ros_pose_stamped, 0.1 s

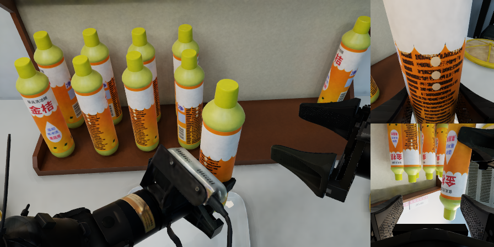R 286 -107 254, 57 80 -18, -81 59 1, 83. L 291 -11 152, 61 -75 -28, -78 -63 -1, 42. Camera 22 32 550, 69 0 -72, -1 -100 -1
right_pose: {position: {x: 0.2855, y: -0.1069, z: 0.2536}, orientation: {x: -0.345, y: 0.686, z: 0.296, w: 0.568}}
right_gripper: {position: 0.0828}
left_pose: {position: {x: 0.2908, y: -0.0115, z: 0.1520}, orientation: {x: 0.720, y: -0.346, z: 0.544, w: 0.257}}
left_gripper: {position: 0.0424}

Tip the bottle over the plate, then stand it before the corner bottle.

right_pose: {position: {x: 0.2455, y: -0.0687, z: 0.2669}, orientation: {x: -0.396, y: 0.654, z: 0.340, w: 0.547}}
right_gripper: {position: 0.0840}
left_pose: {position: {x: 0.2645, y: -0.0131, z: 0.1825}, orientation: {x: 0.659, y: -0.385, z: 0.559, w: 0.325}}
left_gripper: {position: 0.0000}
